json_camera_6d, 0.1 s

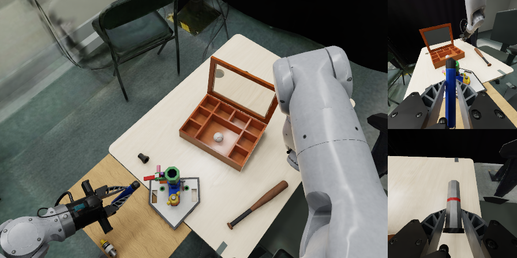R 398 24 940, 40 -15 91, 81 53 -26, 26. L -184 174 734, 71 -27 65, 54 80 -26, 20. Camera 902, 0 -47 -88
{"right": {"position": [0.398, 0.024, 0.940], "rotation": [0.438, -0.836, -0.330, 0.807, 0.527, -0.264], "gripper": 0.026}, "left": {"position": [-0.184, 0.174, 0.734], "rotation": [0.450, -0.533, -0.717, 0.540, 0.801, -0.257], "gripper": 0.020}}

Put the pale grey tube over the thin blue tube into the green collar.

{"right": {"position": [0.384, 0.023, 0.929], "rotation": [0.549, -0.750, -0.369, 0.720, 0.648, -0.246], "gripper": 0.000}, "left": {"position": [-0.185, 0.167, 0.729], "rotation": [0.392, -0.632, -0.669, 0.643, 0.708, -0.292], "gripper": 0.000}}
